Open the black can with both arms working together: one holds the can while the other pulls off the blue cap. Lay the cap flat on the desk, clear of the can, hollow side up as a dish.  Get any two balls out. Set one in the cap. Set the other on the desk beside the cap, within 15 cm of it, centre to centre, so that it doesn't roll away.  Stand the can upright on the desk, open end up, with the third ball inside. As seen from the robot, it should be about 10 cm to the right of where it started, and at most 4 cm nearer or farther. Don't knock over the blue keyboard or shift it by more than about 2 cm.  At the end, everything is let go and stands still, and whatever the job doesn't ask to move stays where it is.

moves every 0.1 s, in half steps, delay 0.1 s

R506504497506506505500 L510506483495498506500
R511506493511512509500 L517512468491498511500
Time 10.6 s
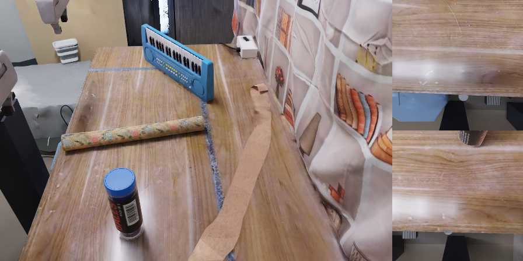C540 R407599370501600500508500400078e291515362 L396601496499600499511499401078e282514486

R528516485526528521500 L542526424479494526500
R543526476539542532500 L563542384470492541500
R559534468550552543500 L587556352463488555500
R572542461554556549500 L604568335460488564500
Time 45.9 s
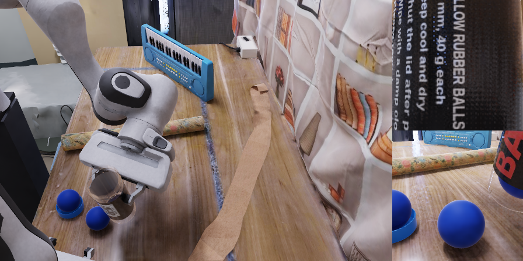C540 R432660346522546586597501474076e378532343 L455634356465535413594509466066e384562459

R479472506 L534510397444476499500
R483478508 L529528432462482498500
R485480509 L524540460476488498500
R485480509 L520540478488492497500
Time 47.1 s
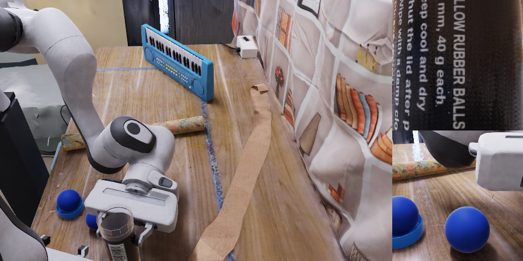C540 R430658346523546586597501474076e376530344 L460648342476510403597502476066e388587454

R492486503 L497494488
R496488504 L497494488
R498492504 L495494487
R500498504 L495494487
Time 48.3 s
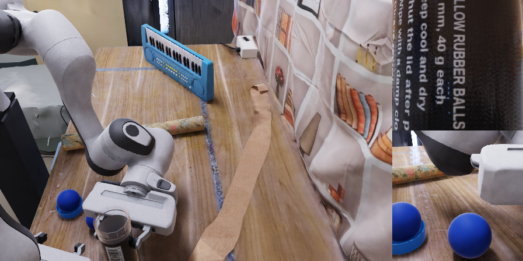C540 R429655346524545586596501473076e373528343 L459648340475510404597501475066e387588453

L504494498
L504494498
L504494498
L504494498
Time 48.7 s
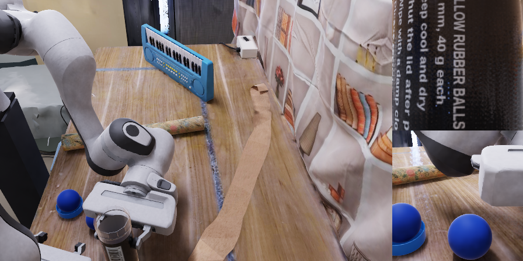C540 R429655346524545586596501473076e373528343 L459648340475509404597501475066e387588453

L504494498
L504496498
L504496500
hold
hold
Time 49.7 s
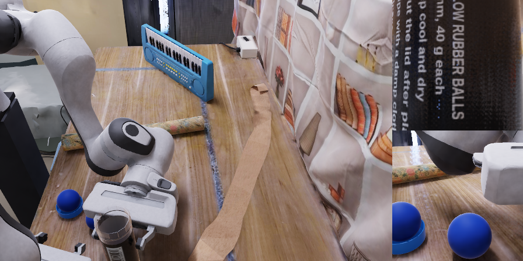C540 R429656346524545586596500473076e373528343 L460648340477509403597500476079e387588453

hold
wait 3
L499500506
L501500508
L502498518
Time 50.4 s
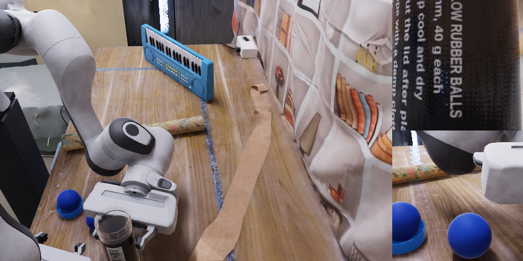C540 R429656346524545586596500473076e373528343 L460647340477509403597500477078e387588453

L503496526
L504494539
L501492550
L500486562
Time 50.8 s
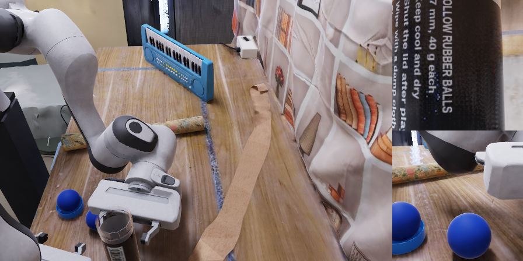C540 R429656346524545586596500473076e373528343 L462648342478509403598500478078e388588454

L499478572
L499470576
L497464576
L490466561
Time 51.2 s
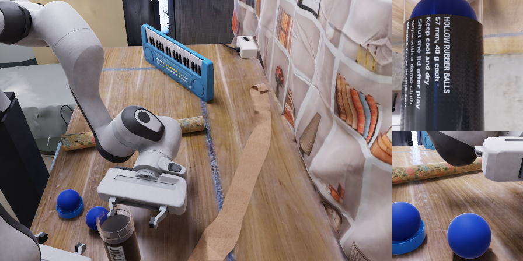C540 R429656346524545586596500473076e373528343 L466646352479508403598499479078e390584460

L483472547504506500500
L479484528504506500500
L476492516504506500500
L477496510504506500500
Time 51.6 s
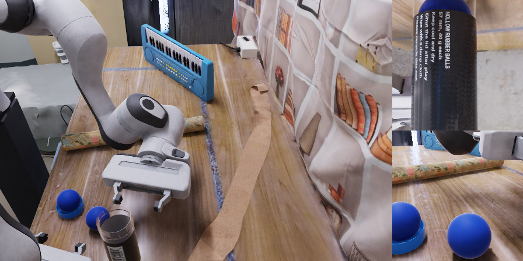C540 R429656346524545586596500473076e373528343 L467642359479508403598499479078e391579465

L479498508504504500500
L481496508
L483494508
L483494508
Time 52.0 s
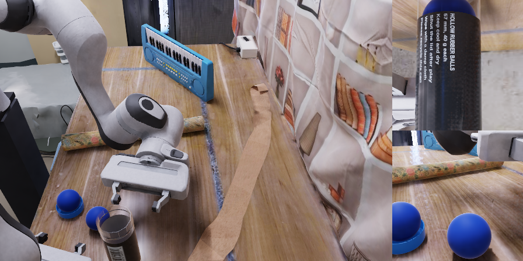C540 R429656346524545586596500473076e373528343 L467643358478508403598499478078e391579465

L485492509
L485494509
L485494509
L485494509
L485494509
L485494509
L487494509
L491496507
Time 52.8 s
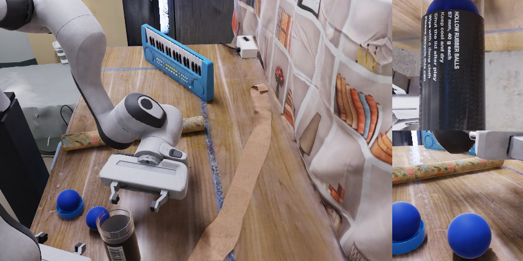C540 R429656346524545586596500473076e373528343 L466643359478508403597500478078e391578465

L495498506
L498502504
L500506502
L500506500
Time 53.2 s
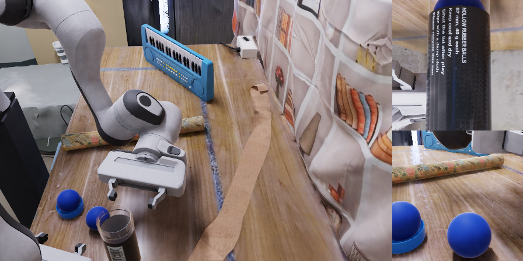C540 R429656346524545586596500473077e374528343 L465641360477509403597500477078e391575466

L502506500
L502506498
L502504498
L502504498
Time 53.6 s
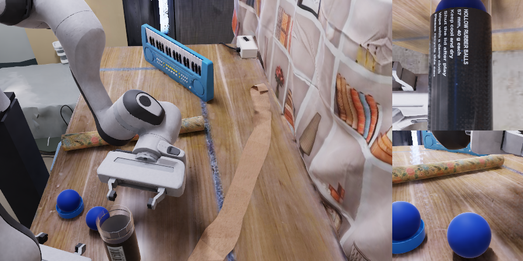C540 R429656346524545586596500473077e374528343 L464641360477509403597500477078e391575466

L502504498
L504504498
L504504498
L504504498
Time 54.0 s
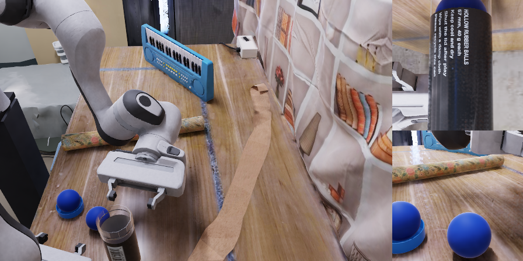C540 R429656346524545586596500473077e374528343 L464641360477509403597500477078e391575466

L504504498
L502504498
L502504498
L502502496
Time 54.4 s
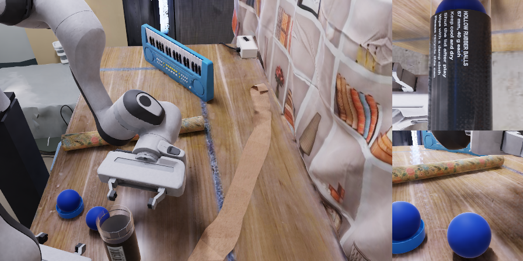C540 R429656346524545586596500473077e374528343 L464642360477509403597500477078e391575466

L502502496
L502502496
L502502496
L502502496
done
